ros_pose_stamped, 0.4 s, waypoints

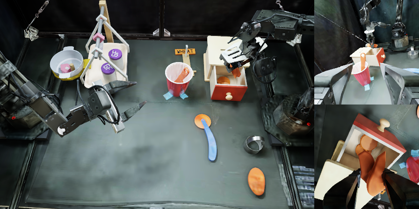R 139 -254 147, 7 3 -100, -48 88 -1, 30. L -33 61 228, 52 -85 -3, -81 -48 -33, 54. Camera -427 -3 812, 52 1 -85, 3 -100 0
right_pose: {position: {x: 0.1386, y: -0.2542, z: 0.1474}, orientation: {x: -0.245, y: 0.969, z: 0.007, w: 0.037}}
right_gripper: {position: 0.0303}
left_pose: {position: {x: -0.0333, y: 0.0614, z: 0.2282}, orientation: {x: 0.557, y: -0.453, z: 0.656, w: 0.234}}
left_gripper: {position: 0.0539}

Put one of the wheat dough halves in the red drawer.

right_pose: {position: {x: 0.1463, y: -0.2530, z: 0.1456}, orientation: {x: -0.243, y: 0.969, z: 0.008, w: 0.040}}
right_gripper: {position: 0.0000}
left_pose: {position: {x: -0.0329, y: 0.0615, z: 0.2281}, orientation: {x: 0.556, y: -0.453, z: 0.656, w: 0.235}}
left_gripper: {position: 0.0541}
